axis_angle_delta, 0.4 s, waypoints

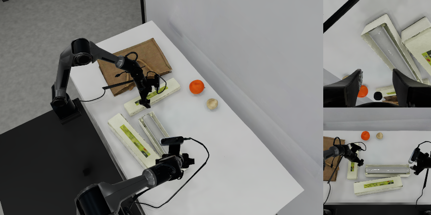R 300 -227 217, 34 31 -89, -83 54 -13, 49. L 386 160 88, 17 -20 -96, 54 84 -8, 99. Camera 85 -472 1157, 26 44 -86, 86 -52 0

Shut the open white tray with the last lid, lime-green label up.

right position: -0.8 -4.6 4.0; rotation: -0.16 -0.45 -0.88 14.3; gripper: 4.8
left position: 3.4 2.9 0.6; rotation: 0.07 -0.12 0.99 21.7; gripper: 10.0
